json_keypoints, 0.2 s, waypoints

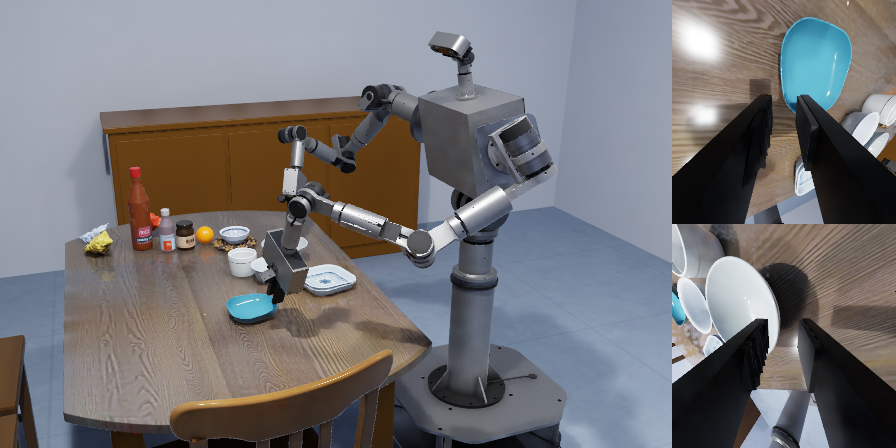R 370 -347 96, 23 39 -89, -45 -77 -45, 26. L 555 137 89, 11 -41 -90, 20 -88 43, 21. Camera 949 1680 858, -32 -88 -34, -94 34 0
{"right": {"points": [342.3, -393.8, 202.7, 379.9, -329.2, 106.0, 359.2, -365.0, 85.1]}, "left": {"points": [542.6, 186.7, 197.8, 559.2, 119.2, 97.9, 551.3, 155.0, 80.6]}}

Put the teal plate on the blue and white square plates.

{"right": {"points": [343.4, -394.9, 203.5, 382.1, -329.7, 107.5, 361.1, -365.9, 86.0]}, "left": {"points": [578.8, 186.5, 183.2, 595.4, 120.3, 82.4, 587.1, 156.9, 65.4]}}
